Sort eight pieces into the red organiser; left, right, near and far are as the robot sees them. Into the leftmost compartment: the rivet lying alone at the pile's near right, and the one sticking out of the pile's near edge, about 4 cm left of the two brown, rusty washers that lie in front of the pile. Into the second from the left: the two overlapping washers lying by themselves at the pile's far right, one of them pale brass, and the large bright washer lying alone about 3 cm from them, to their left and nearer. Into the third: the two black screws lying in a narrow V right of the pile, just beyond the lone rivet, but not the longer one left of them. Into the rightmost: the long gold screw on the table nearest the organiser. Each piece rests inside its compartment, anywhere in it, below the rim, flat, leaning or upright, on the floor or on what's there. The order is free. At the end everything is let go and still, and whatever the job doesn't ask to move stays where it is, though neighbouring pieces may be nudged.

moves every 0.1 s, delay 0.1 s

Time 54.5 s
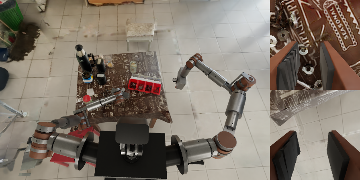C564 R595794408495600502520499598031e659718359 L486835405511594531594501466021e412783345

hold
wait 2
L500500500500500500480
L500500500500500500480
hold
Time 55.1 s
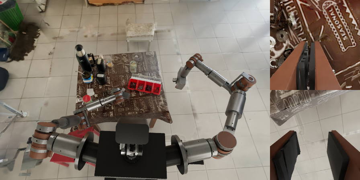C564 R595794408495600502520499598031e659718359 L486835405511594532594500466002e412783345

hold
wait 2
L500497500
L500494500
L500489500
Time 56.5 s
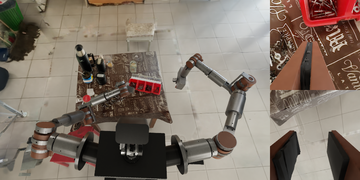C564 R595794408495600502520499598031e659718359 L495819409511594532594500466000e422775352

Le496498503
hold
hold
hold
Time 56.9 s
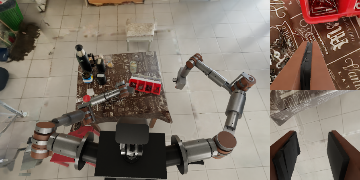C564 R595794408495600502520499598031e659718359 L495820409511595531594501466000e422775352

L500500500500500500519
L500500500500500500519
L500500500500500500508
hold
hold
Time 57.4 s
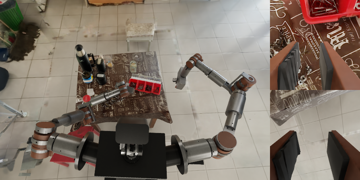C564 R595794408495600502520499598031e659718359 L495820409511595531594501466020e422775352

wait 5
L496505499500496500500
L492509498500492500500
L493508498500494500500
L494508498500494500500
L492509498500492500500
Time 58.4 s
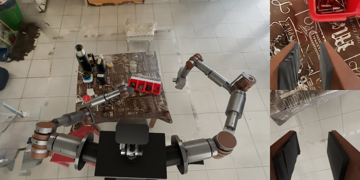C564 R595794408495600502520499598031e659718359 L493822409508594532597500474020e421776351

L494507498500494500500e494501501
L493507498500494500500e494501501
L490509499500492500500
L494507500500494500500
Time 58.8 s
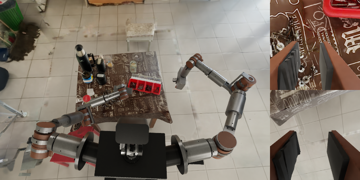C564 R595794408495600502520499598031e659718359 L489825408505594533599500485020e420777350

L494508498500494500500
L492509498500492500500
L494507498500494500500
L499503495
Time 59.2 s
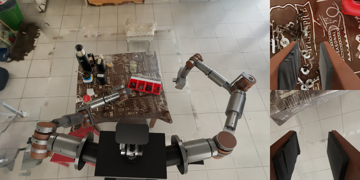C564 R595794408495600502520499598031e659718359 L486829408501594533600500495020e419779348

L502501492
L503501491e498500500
L503500492e498500501
L501500496
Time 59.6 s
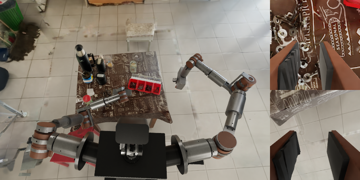C564 R595794408495600502520499598031e659718359 L487830404501594533600500497020e419780347

L501500496
L502500494
L502500494
L500501498500506500500
